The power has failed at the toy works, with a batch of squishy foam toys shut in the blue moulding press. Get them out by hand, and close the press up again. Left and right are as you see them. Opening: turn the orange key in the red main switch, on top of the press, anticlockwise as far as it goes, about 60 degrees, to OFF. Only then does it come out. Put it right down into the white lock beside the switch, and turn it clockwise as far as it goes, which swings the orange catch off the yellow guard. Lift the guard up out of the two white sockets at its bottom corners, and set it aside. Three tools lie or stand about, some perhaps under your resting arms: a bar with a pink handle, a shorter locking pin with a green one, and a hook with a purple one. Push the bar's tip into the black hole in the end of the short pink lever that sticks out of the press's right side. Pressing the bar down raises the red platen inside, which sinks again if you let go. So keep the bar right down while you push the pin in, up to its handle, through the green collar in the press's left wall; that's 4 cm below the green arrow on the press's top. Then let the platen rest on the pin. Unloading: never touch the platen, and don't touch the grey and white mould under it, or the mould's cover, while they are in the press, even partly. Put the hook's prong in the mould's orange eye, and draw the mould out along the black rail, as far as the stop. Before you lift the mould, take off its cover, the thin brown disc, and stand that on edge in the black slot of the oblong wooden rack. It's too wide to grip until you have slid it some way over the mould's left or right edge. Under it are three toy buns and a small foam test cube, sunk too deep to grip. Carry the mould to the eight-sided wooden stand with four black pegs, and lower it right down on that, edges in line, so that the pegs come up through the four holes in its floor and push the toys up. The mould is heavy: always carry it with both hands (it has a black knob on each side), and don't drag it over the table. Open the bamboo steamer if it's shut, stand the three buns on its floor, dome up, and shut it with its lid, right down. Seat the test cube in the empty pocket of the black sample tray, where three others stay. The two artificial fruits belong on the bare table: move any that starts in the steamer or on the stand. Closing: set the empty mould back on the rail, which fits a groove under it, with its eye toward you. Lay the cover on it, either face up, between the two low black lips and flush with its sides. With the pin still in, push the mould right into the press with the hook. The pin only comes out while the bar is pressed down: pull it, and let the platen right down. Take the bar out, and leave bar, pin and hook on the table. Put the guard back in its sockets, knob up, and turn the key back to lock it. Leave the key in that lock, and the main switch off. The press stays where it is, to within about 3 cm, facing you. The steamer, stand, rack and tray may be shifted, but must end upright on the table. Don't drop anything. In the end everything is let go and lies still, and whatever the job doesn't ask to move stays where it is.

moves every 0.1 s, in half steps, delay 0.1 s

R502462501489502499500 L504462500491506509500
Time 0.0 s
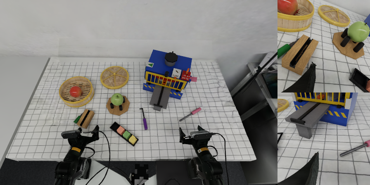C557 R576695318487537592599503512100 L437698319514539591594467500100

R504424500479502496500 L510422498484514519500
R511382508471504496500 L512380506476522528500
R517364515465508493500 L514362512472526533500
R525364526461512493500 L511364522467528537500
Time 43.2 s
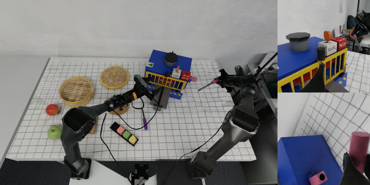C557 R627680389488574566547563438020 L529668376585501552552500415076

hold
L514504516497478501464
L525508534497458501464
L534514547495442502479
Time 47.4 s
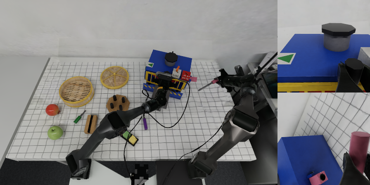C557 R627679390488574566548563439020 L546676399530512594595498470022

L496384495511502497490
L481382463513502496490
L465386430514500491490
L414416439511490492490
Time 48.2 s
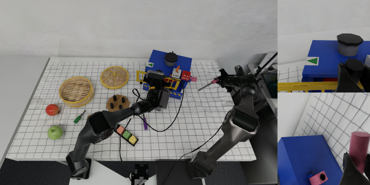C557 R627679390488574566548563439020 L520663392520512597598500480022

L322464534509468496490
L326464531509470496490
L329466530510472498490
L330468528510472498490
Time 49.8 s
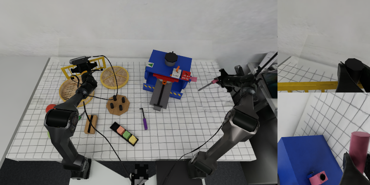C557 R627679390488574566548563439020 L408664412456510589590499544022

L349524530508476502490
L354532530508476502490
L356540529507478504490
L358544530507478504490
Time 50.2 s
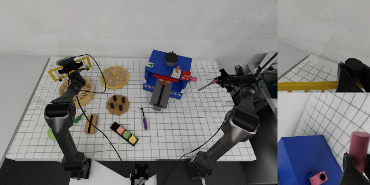C557 R627679390488574566548563439020 L386673416446511583584499555022

L359546528509476505490
L362544527509476505490
L367540525508478506490
L402534519508484506490
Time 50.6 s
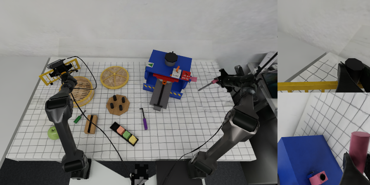C557 R627679390488574566548563439020 L363687421435511575576498565022

L437534512508490506490
L472528506506494505490
L493522505508498506490
L500496504510498507490
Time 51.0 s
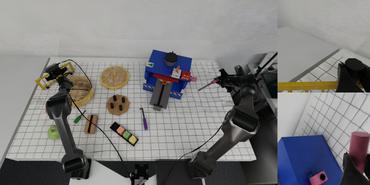C557 R627679390488574566548563439020 L354696421431510572572498569022

L503492504506500505490
L504494502
L505494503
L505494503
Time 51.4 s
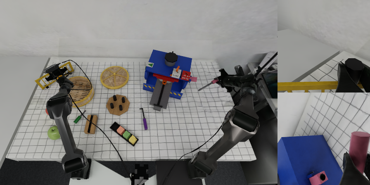C557 R627679390488574566548563439020 L354696421431508572572498569022

L504494502
L504494502
L504494502
L504494502
L502496501
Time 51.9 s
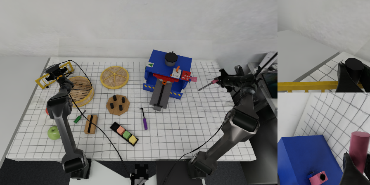C557 R627679390488574566548563439020 L354696422431507572572498569022

L502496501
L500496500
L500496500
L500496500
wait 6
R509500496502522501490 L498498499502500501523
R518500491501544503490 L498498499502500501523
R528500485501564503490 L500498500502500501518
R533504481501574503490
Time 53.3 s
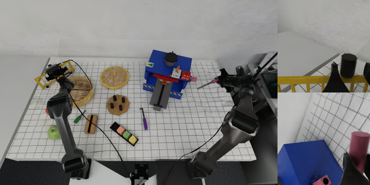C557 R629678389503573568532564430020 L354695422431506572572498569044

R535506480501578503490 L526492471495502497500
R535504480501578503490 L553478442490504497500
R533504481501570503490 L570486413469516495500
R530504482501560503490 L573496398450526492500
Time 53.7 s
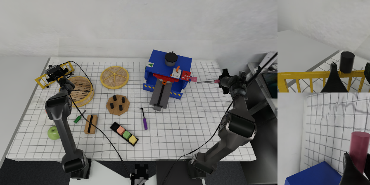C557 R633678387530574561499564423020 L362691412435514574575503566044

R521504486500538500490 L573516387435536491500
R512504490498518499490 L570534379428542492500
R506506492496506498490 L568542373427546493500
R504508493 L571544372429550493500
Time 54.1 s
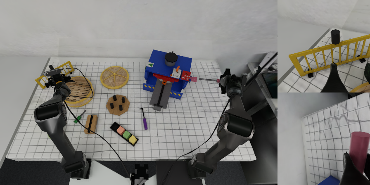C557 R635678386537573558490565424020 L372691396451540577587517546044

R504508493 L566540381438548493500
R504508493 L562538390447544493500
R501508494 L567542379447550493500
R500506496 L577546364445556489500
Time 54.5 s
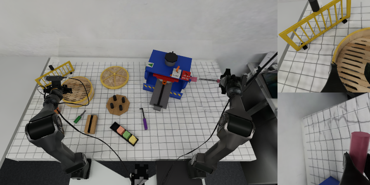C557 R635678386538573557491564424020 L382694378472564571595526515044

R500506496 L587554354440560485500
R499506497 L592560349439562482500
L590574349439562482500
L588584349440562480500
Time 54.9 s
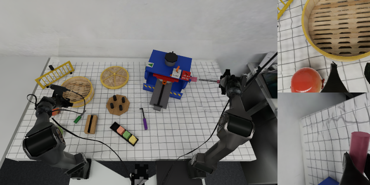C557 R635679385538574556490563423020 L396702354501587549595515472044

L574586376453550478500
L558582402465538477500
L538556441480522483500
L524534467487512486500
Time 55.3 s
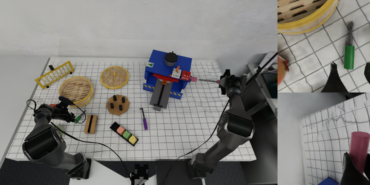C557 R635679385538574556490563423020 L402712341514593533588504452044

L517518484493504487500
L518512487495500488500
L517510489496500491500
L516510490496500491500
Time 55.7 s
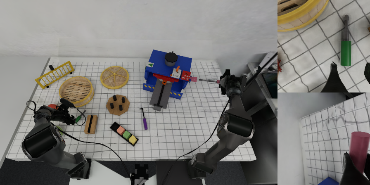C557 R635679385538574556490563423020 L403713340516593532587501451044

L514510491496500491500
L511508492497500494500
L507504495
hold
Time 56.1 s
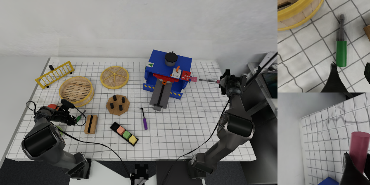C557 R635679385538574556490563423020 L404714339519593530587498451044

hold
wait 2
R494502503 L501518507
R486502506 L502534513
R480504508 L502548517
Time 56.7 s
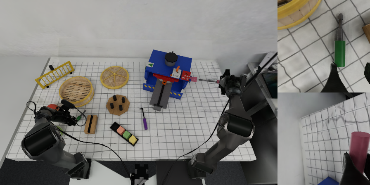C557 R634679385538574556490563423020 L405717339521593529587495452044

R478504507 L502552522
R481504506 L501550523503502504500
R481504506 L500548522
R483504507 L498530517
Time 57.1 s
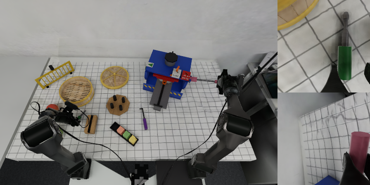C557 R632680386539574555490563423020 L406725342521593529587496452044

R485502508 L497516510
R486500506 L497504505
R486502506 L497502505
R486502506 L498502504
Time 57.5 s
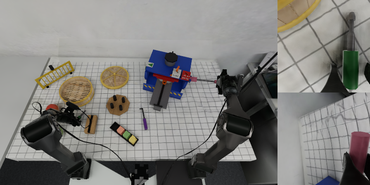C557 R632680386539574555490563423020 L406727343520593530587496452044

R486500506 L496502503
R488500505 L496500503
R492500503
R495500502
